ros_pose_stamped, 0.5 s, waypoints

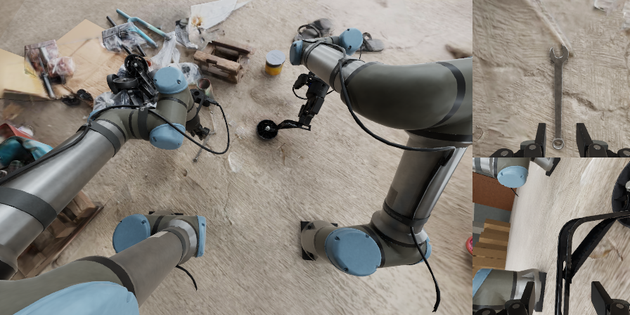R 445 -236 118, -89 34 -31, 37 12 -92, 60. L 374 194 116, 0 0 -100, -37 -93 0, 34. Camera 76 -2 770, 31 5 -95, 6 -100 -3
right_pose: {position: {x: 0.4452, y: -0.2358, z: 0.1175}, orientation: {x: -0.605, y: -0.540, z: 0.269, w: 0.520}}
right_gripper: {position: 0.0598}
left_pose: {position: {x: 0.3738, y: 0.1939, z: 0.1161}, orientation: {x: 0.982, y: -0.188, z: 0.001, w: 0.000}}
left_gripper: {position: 0.0337}

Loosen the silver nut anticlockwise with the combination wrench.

right_pose: {position: {x: 0.4427, y: -0.2340, z: 0.1184}, orientation: {x: -0.690, y: -0.604, z: 0.022, w: 0.399}}
right_gripper: {position: 0.0538}
left_pose: {position: {x: 0.3739, y: 0.1939, z: 0.1109}, orientation: {x: 0.982, y: -0.190, z: -0.002, w: 0.001}}
left_gripper: {position: 0.0336}
